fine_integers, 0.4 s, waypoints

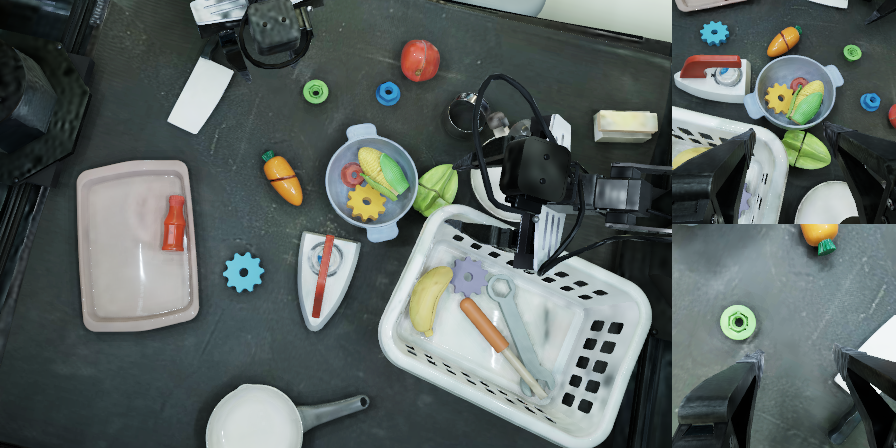R -122 -135 63, 43 18 -89, 54 -84 9, 53. L 13 121 158, 0 -77 -64, -99 -6 8, 53. Camera 171 14 753, -16 -3 -99, -23 97 1
-12166,-13534,6259,-28729,-8691,-7336,5340,1311,12125,15769,17712,-15994,7454,5349

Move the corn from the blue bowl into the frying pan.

-11831,-7704,6749,-26894,-7446,-11925,5216,460,8219,12836,17379,-20819,4363,5328
